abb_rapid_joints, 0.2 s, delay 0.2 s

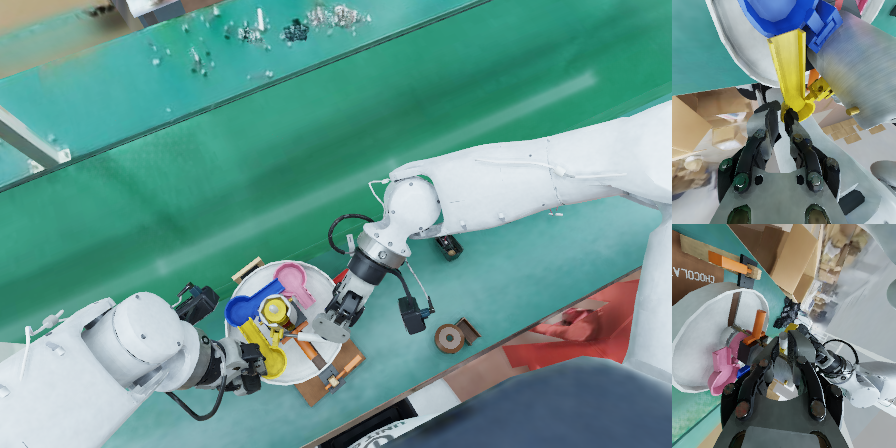R joints 34 -58 -54 -106 -114 34 -41, 262 -2 253, -45 77 -45, -43 25 87, 10. L joints -63 -71 71 -120 -97 9 -42, 259 117 246, -28 -33 -90, 11 -94 32, 5. Camera 216 4 910, 29 -14 -95, -44 -90 0
T_ROB_R: MoveAbsJ [33.8,-57.7,-53.9,-106.2,-114.3,33.6,-40.5], vmax, fine, tool0;
T_ROB_R: g_MoveTo 10.1;
T_ROB_L: MoveAbsJ [-62.6,-70.6,70.6,-119.9,-96.7,9.2,-41.9], vmax, fine, tool0;
T_ROB_L: g_MoveTo 4.6;

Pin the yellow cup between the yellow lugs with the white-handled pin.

T_ROB_R: g_MoveTo 0.0;
T_ROB_L: MoveAbsJ [-62.0,-71.2,70.0,-118.8,-97.0,9.4,-42.3], vmax, fine, tool0;
T_ROB_L: g_MoveTo 0.0;
